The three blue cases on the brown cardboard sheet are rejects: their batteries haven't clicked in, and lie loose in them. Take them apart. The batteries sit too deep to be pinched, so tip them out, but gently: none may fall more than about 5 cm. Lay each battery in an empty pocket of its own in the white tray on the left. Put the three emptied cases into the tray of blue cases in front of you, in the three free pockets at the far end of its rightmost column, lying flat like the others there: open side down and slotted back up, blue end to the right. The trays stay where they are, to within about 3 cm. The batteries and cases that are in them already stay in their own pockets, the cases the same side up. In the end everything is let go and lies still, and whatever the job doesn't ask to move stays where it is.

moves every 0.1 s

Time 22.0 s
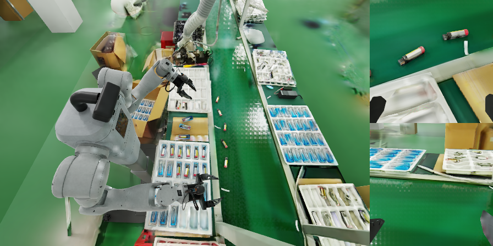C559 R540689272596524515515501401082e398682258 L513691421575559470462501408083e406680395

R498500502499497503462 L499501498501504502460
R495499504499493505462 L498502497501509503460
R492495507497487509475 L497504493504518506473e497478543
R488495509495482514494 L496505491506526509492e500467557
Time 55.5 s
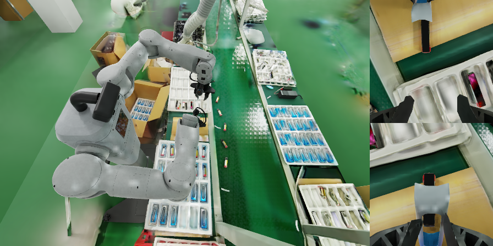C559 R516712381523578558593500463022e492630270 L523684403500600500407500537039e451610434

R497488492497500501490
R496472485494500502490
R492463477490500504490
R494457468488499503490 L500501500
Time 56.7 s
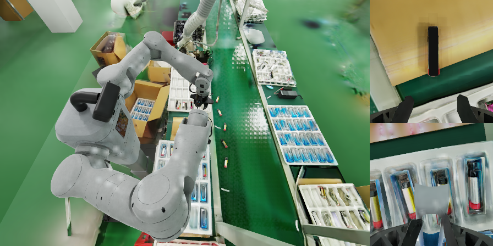C559 R509689323501600506597501477022e485588252 L523703396501600500407501537039e456611432

R499507425481496503490e484465503 L496532492500500501500
R499508425480495503490e486471507 L497521495
R500508425480495503490 L497513498
R498508426480496503490 L499506500
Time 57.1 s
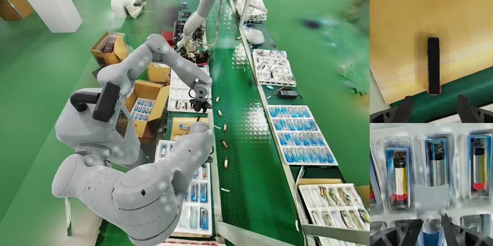C559 R509692293497598479599500484022e480578253 L522710394500600500407501537039e459614431

R497508426481496503490 L499503501
R496508426481495502490
R496508427481495502490e497489519
R495507437483496502490e499491523
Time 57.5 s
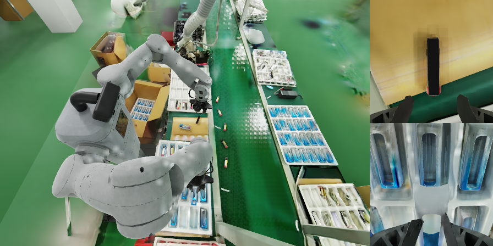C559 R508695264496589454600500491021e479574257 L522710394500600500407500537039e459614431

R497504443484497501490
R498503463490498501490
R498503479495499501490
R499502491e500497514
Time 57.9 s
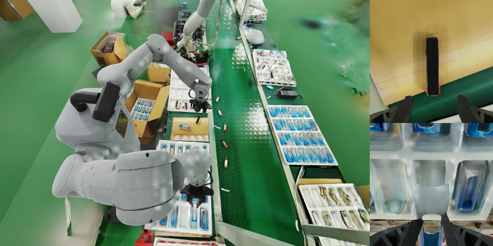C559 R507696252497583444600500493021e479574261 L522711394500600500407500537039e459614431

R498502496e499496514
R500499497
R499500498
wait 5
R500505498 L499506498
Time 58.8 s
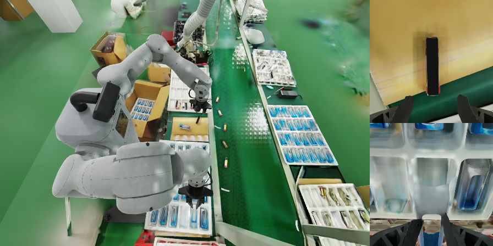C559 R507696251497582443600499494021e479573265 L522711394500600500407500537039e459614430

R500509496 L499513497
R499518492500499501490e507509512 L496524495
R501525489e510513515 L495531494500499501500
R501525488 L494532495
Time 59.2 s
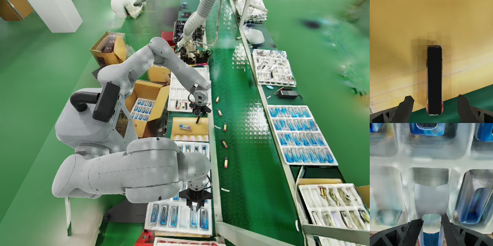C559 R508704248497582443600500495021e482577268 L521720392501600500407501536039e461617429

R500524491 L496529496
R499519496e508513511 L497520498
R499515497e505509515 L497514498
R501508497 L499507498500500500468e499507500
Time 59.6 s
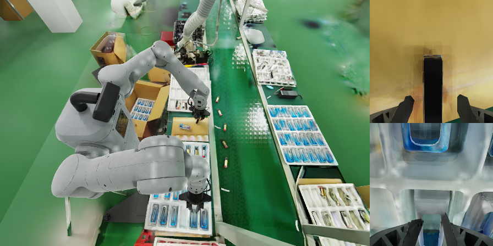C559 R507711246497582443600500495021e485581271 L521728392500600500407500536033e463620427

R500505498 L498503499500500500468e498506501
R501502500500499500514 L499500499500500500482
R501501500500499500510e500500507 L499500499500500501494
R500500500500500500506e500500507 L500499499500500501494
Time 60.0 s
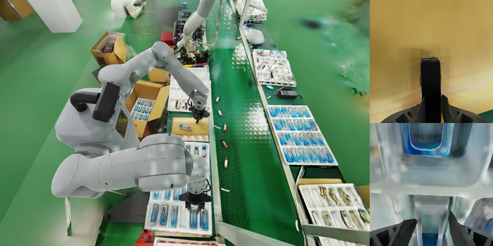C559 R507712246497582443600500496031e485582272 L520728392500600501406500535015e463621428

L500499498499500500494
hold
hold
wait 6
R500497501 L500494500
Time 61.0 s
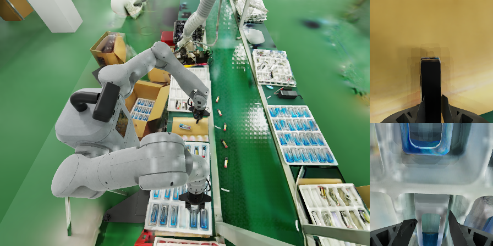C559 R507711246497582443600500495031e485581273 L520728391500600500406500535015e462621428

R500493501 L500489500
R500481506 L501478507500498500490
R500472511e485477514 L502472514501496500490
R503465522503499499500e478469514 L503472529501491499490
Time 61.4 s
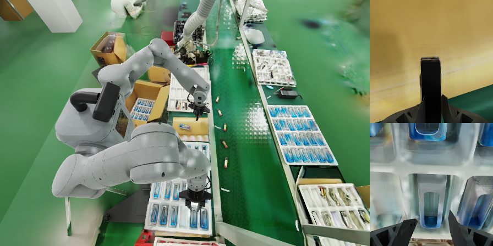C559 R507703249497582444600500495031e480575275 L520720395499600500405499532015e459618430

R502461528506499499500 L503476540500487499490
R504465539515499499513 L502483552500483499490
R506471547522499498513 L503488556500482499490
R508476551528500498508 L501498550500485500490e485506507
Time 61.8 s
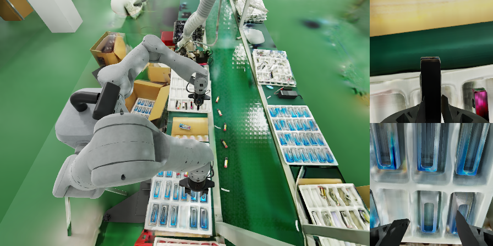C559 R509690266498594465600500496043e470563270 L521714414501600500401501510015e452617434

R508480555532500498500 L501506541500489500490e492509503
R508482553532500498500e486497446 L498519526501494501490
R506483552531500499500e491506447 L498524516501497501490
R504487542525499500500 L498523505
